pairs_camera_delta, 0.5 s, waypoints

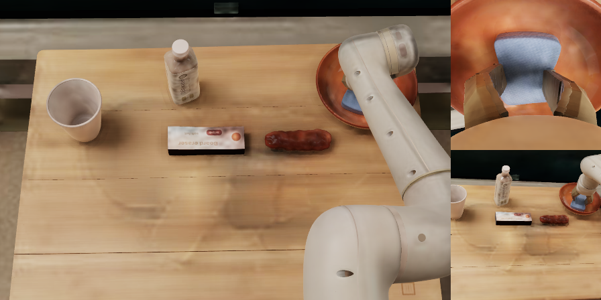R 286 -128 1453, 10 12 99, -94 -31 13, 91. Camera 1326, 0 -39 -92

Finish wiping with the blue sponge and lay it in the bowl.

position x=-1 y=+1 z=-113 rotation rx=+0.0 ry=-0.1 rz=+0.0 grip=+1
